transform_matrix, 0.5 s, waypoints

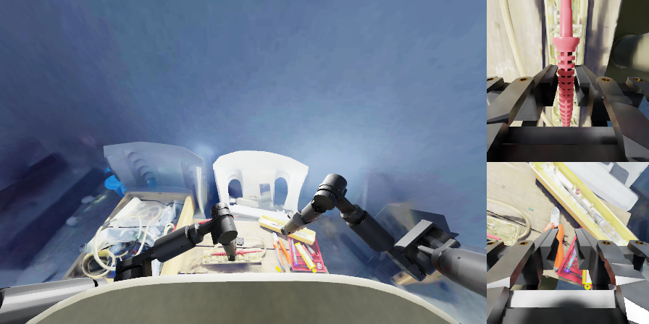R 459 -210 123, 21 8 -97, 34 -94 0, 21. L 401 39 55, 1 -9 -100, -100 -3 -1, 21. Base. Camera 115 -2 818, 78 -1 -63, -1 -100 0
right matrix: 0.915 0.343 0.214 0.459 0.334 -0.939 0.078 -0.210 0.228 0.001 -0.974 0.123; gripper: 0.021
left matrix: 0.030 -0.999 0.014 0.401 -0.996 -0.032 -0.088 0.039 0.089 -0.012 -0.996 0.055; gripper: 0.021
base: 0.000 0.000 0.000

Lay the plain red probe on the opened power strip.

right matrix: 0.915 0.342 0.214 0.459 0.333 -0.940 0.077 -0.210 0.228 0.001 -0.974 0.123; gripper: 0.022
left matrix: 0.029 -0.999 0.017 0.403 -0.996 -0.030 -0.084 0.043 0.084 -0.015 -0.996 0.038; gripper: 0.015
